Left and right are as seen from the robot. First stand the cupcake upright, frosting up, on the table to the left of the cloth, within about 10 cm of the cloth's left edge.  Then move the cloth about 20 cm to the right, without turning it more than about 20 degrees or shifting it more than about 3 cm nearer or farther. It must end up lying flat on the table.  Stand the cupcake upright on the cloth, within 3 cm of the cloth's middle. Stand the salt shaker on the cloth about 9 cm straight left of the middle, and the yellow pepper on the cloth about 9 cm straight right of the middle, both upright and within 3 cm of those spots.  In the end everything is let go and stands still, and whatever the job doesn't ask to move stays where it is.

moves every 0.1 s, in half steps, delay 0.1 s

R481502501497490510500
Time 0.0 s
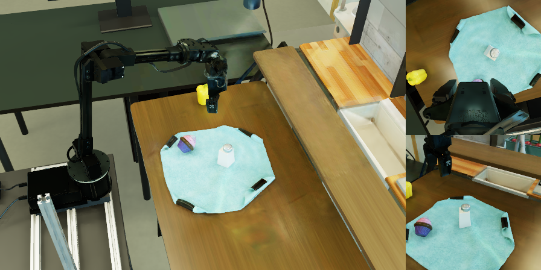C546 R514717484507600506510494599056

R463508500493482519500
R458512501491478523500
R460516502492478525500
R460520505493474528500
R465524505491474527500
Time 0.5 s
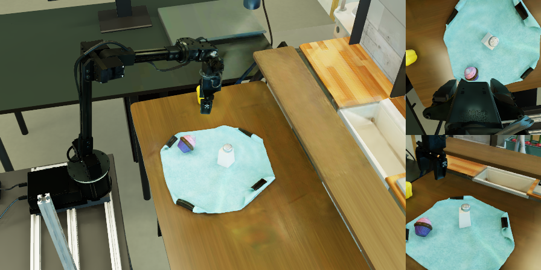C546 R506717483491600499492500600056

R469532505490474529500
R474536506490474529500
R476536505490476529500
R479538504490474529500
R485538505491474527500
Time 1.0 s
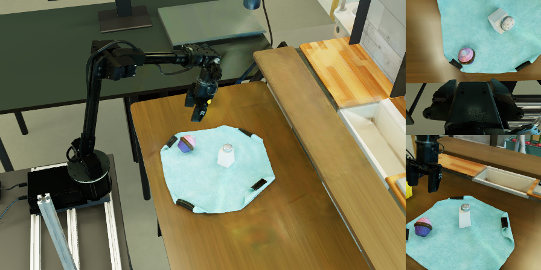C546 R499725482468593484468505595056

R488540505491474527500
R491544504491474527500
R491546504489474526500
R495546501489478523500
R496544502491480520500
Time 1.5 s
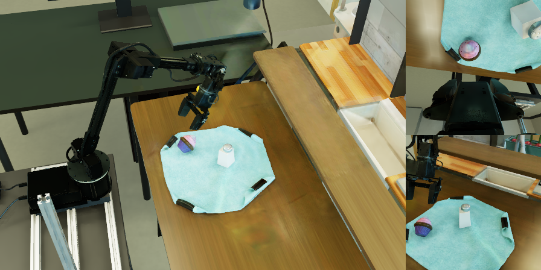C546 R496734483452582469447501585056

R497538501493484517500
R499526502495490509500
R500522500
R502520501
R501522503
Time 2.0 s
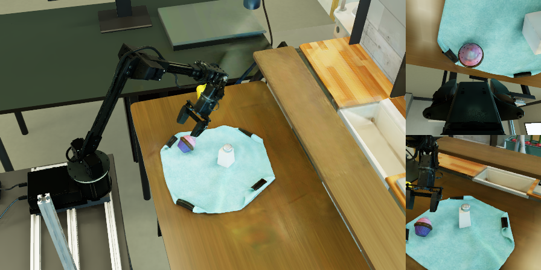C546 R495739483448577462441500581056

R500522500
R500520500
R501520503
R502520501
R500516500
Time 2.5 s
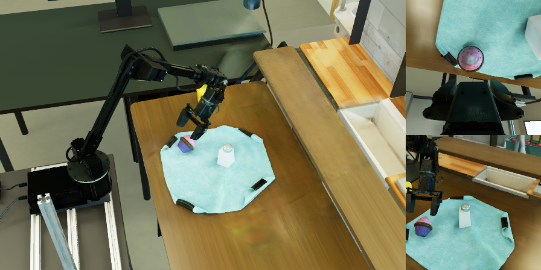C546 R495742483448576462441500581056

R500510500
R501508503
R500508500
R502508501
R499508502
R500508500
R500508500
R499508502
R502508501
R500508500
R500508500
R500508500
R495518504
R491528508
R492536507
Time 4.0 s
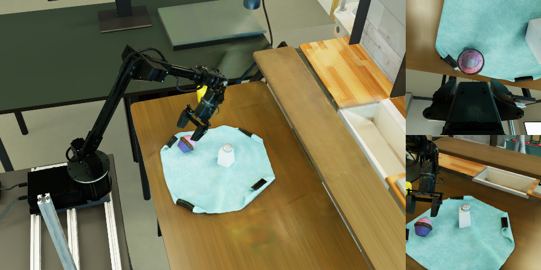C546 R495744483449577462440500580056

R494540503
R497542501
R497542501
R497538501
R497536501
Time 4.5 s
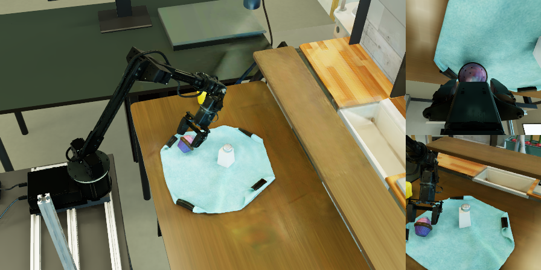C546 R495752484449577461440500580056

R497528501
R497522501
R496516500
R497512501
R497510501500500500483
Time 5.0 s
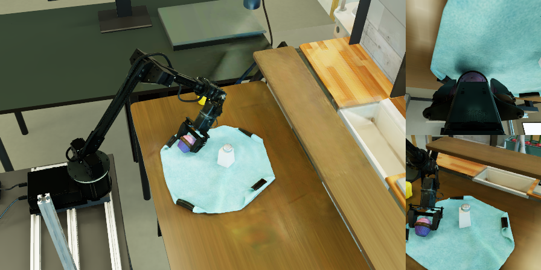C546 R495755483449576461440500580056

R497510501500500500483
R497508501502500501490
R497508501500500500490
R497508501500500500490
R497500501
R497488501
R499464502
R501442503
R501456503
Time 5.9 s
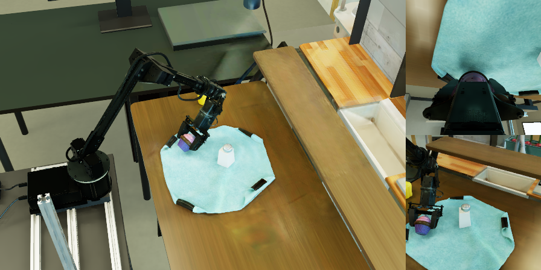C546 R495750484449576461440500580050

R501484503
hold
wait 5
R503502518511492493490
R509502536522484485490
R510500543530480480490
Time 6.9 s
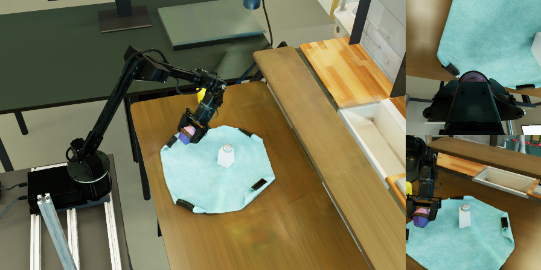C546 R496748486454581464436498577050

R508500542530480480490
R507496536532482481490
R505500531531482483490
R504500530529482482490
R504500530529482482490
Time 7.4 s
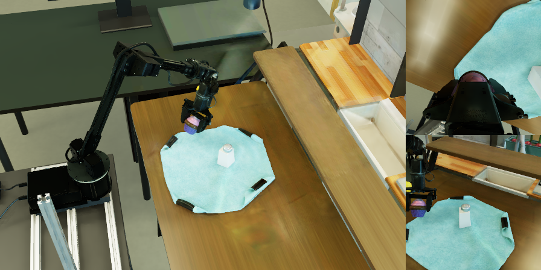C546 R500748496476595482422492563050

R504498530529480482490
R504500530529482482490
R502502529531482483490
R502500529531482483490
R503502527528482484490
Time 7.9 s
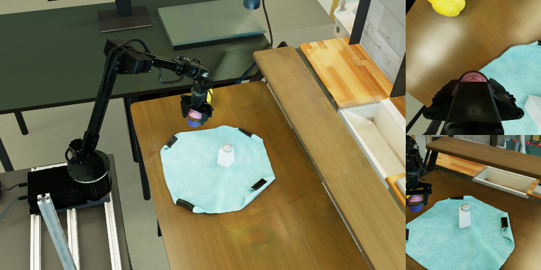C546 R501748504494600506411491545050

R505502528528482484490
R505504531529482482490
R505508531529484482490
R505516528526484483490
R503520523522486485490
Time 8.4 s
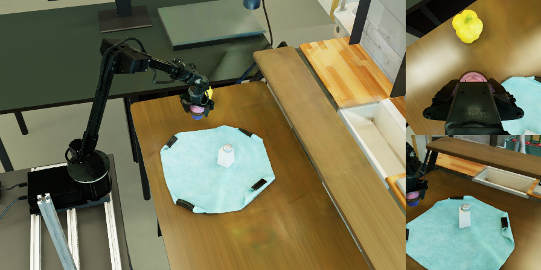C546 R504748513507594533404498526050

R501522514517490491490
R498524503505498499490
R498528496
R499528495
R499526495
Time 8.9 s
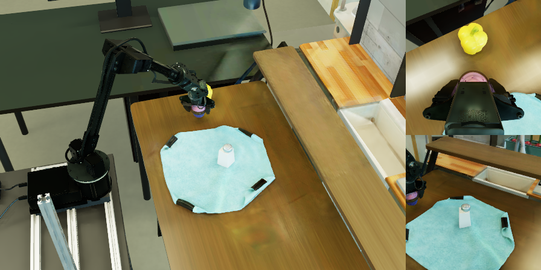C546 R504751516510591541402501522050

R498526496
R498522496
R498520496
R499516495
R499512495
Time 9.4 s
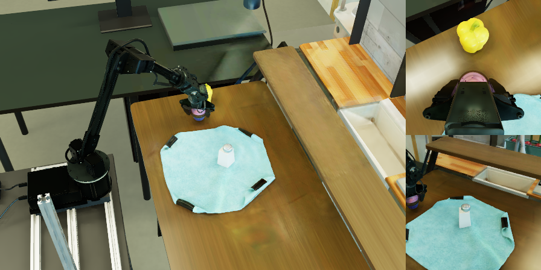C546 R504754516510591541402501522050

R500510496
R498510496
R499510495
R499510495
R500510496
R499508497
R500508496
R499510495
R499510495
R498508496
R498510496
R500508496
R500508496499502502514
R499510495499502502508
R499508495497500501506
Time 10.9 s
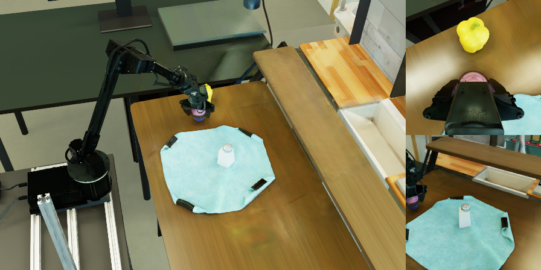C546 R504754516510591541402501522055

R500510496
R500508496
R499508495
R498498496
R500488496
R499464497
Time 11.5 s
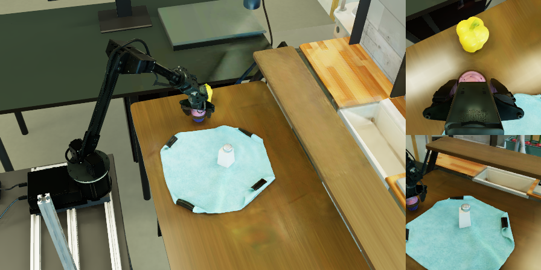C546 R504754515510591540403501522055

R499446497
R511442474498498499500
R517450450494496499500
R524470431489498498500
R530486420488500500500
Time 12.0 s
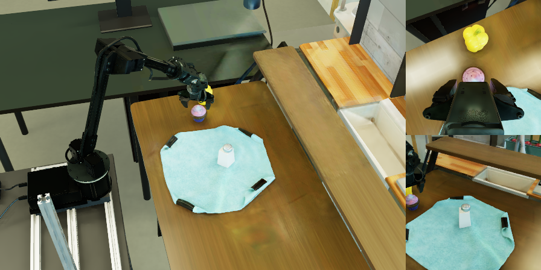C546 R504742510509593537402502517055

R530494420487500502500
R527498421486500504500
R528498419487498502500
R526500420487498502500
R527502418485500503500
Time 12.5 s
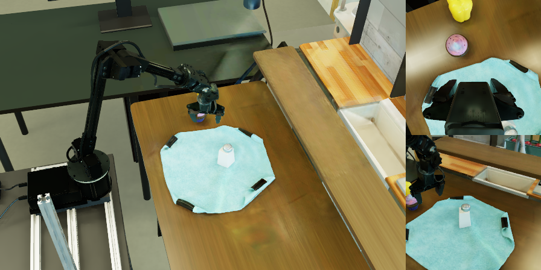C546 R510741493506596526401503513055

R525504417485498503500
R525502422486498504500
R527502421486498501500
R528502419486498501500
R525502422487500502500
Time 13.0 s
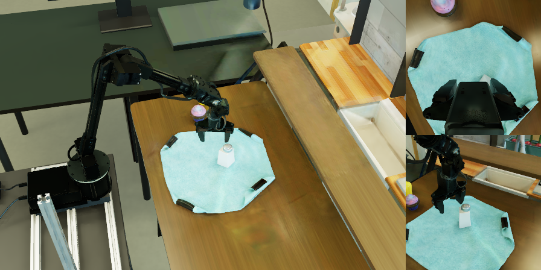C546 R515742475503599513400502506055

R523508421487500502500
R526512420487500502500
R526512423489500503500
R517512450494502503500
R510522462495502501500
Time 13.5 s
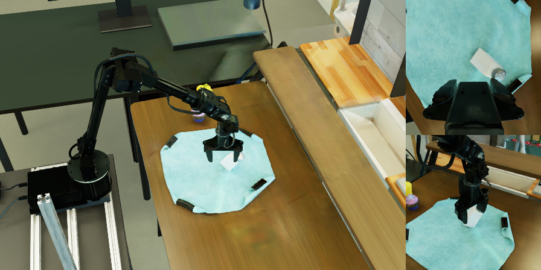C546 R520743459502600505400502505055

R510526467495498501500
R508528466494500503500
R509524468
R508524482
R507522488
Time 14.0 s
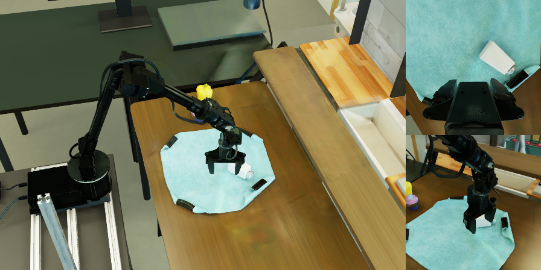C546 R520748454499600501400499503055

R505522491
R504520493
R502520492
R502520492
R502518492
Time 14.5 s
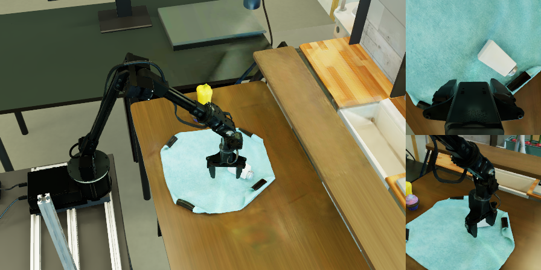C546 R521752454499600501400499503055

R502512492
R500508493
R502506492
R502508492
R501506491
R501506494
R502506492
R502506492
R501506494
R501506494
R501506491
R501506491
R502508492
R502506492
R501522494
R501536494
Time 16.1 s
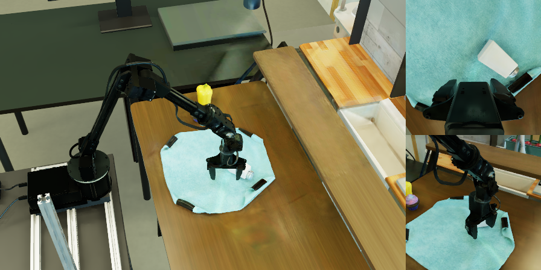C546 R521753454500600501400500503055

R498540492
R498536492
R500528493
R500526493
R502516480
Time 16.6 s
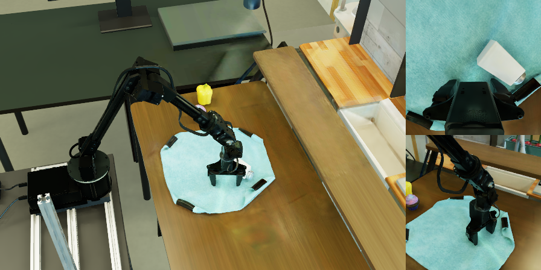C546 R521759454500600501400500503055

R504510470
R508510451
R511510437
R515510423
R515510414
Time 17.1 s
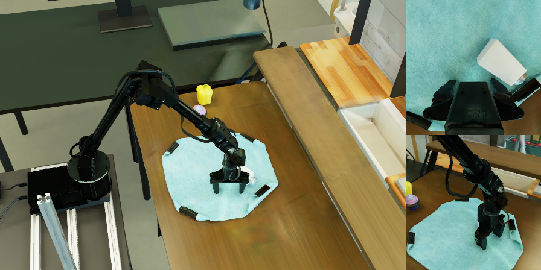C546 R524759445501600501400501500055

R508510438499506502500
R508510435499506502500
R508510426
R506510439
R505510431501506503500
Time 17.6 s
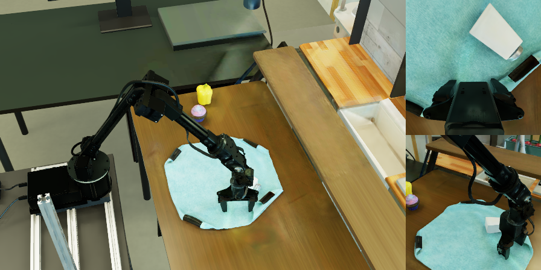C546 R528759431503600500400503503055

R508510426
R506510439
R506510434501506503500
R507510432
R507510437
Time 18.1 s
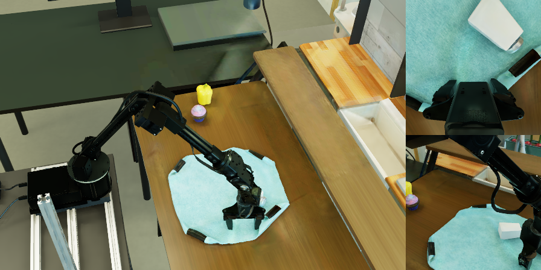C546 R531759418502600500400502500055

R500510444499506502500
R501510454
R503510460
R499510462
R496510467
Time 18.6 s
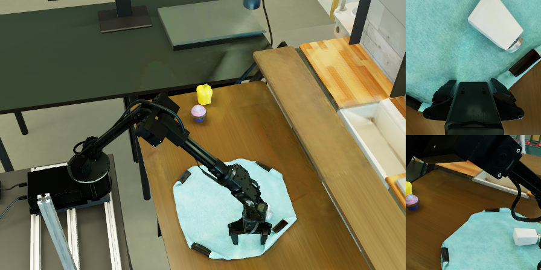C546 R533759409503600500400503502055

R495510476
R497508477
R497508477
R496510475
R496510475
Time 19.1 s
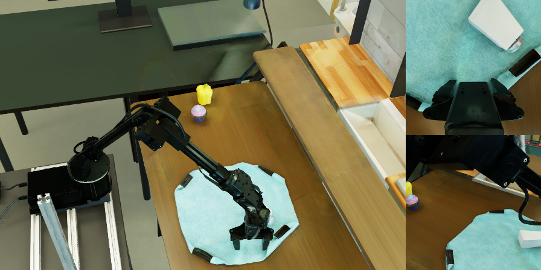C546 R534759406503600500400503502055

R496508479
R496508484
R494508487
R493508489
R494508490
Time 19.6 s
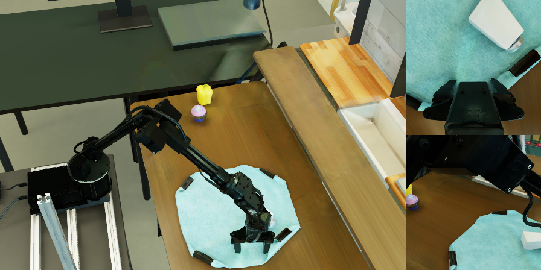C546 R534759404503600500400503503055

R494508490
R493508489
R494508490
R494508490
R494508490
R494508490
R494508490
R494508490
R494508490
R493508480
R492508470
R491508460
R489510459
R491508464
R492508470
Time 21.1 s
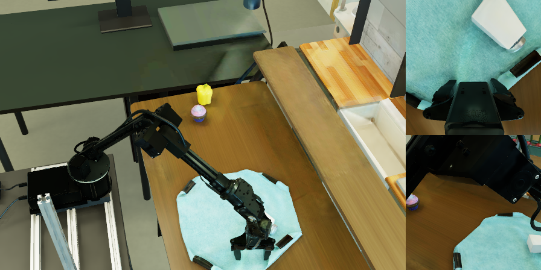C546 R534759399503600500400503502055

R491510476
R492508477
R491508476
R491508472
R492508474
